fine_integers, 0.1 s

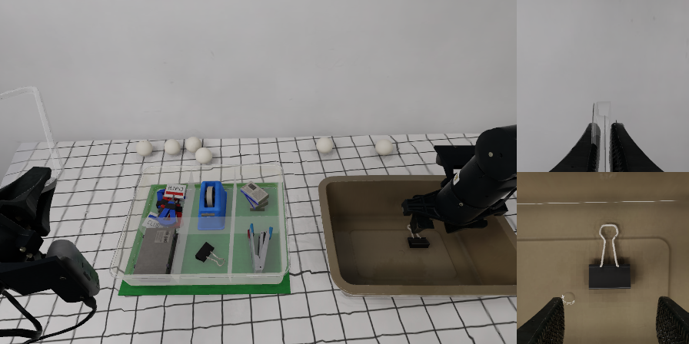R 326 -266 79, 21 -1 -98, -2 -100 0, 50. L 267 283 269, 100 -6 0, 0 0 -100, 6. Camera 13 18 546, 69 2 -73, 0 -100 -3
32551,-26588,7864,31194,-322,3273,5005,26672,28293,26942,-11799,12546,-12521,587

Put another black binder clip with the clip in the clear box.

32811,-26625,7064,31203,-394,3239,5132,26659,28273,26969,-11786,12542,-12532,0
